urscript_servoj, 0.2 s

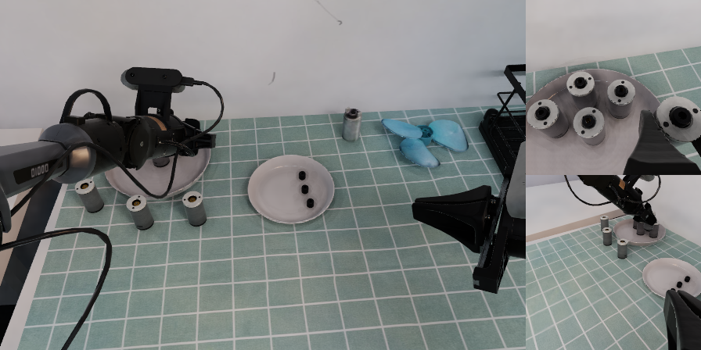R joints 4 82 -31 -78 -54 46, 298 -120 194, 49 81 -32, 85 -52 -1, 0. L joints -11 118 -80 1 5 -2, 548 179 93, 75 -16 -65, -21 -98 0, 30. Camera 18 36 566, 67 3 -74, -1 -100 -5
servoj([0.0718, 1.4287, -0.5353, -1.3680, -0.9508, 0.7971]) # right
rq_move(255) # right
servoj([-0.1864, 2.0579, -1.4040, 0.0224, 0.0911, -0.0391]) # left
rq_move(179) # left

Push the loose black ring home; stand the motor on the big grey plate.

servoj([0.0707, 1.4287, -0.5353, -1.3680, -0.9508, 0.7976]) # right
servoj([-0.1629, 2.1448, -1.4174, 0.0234, 0.0180, -0.0463]) # left
rq_move(219) # left
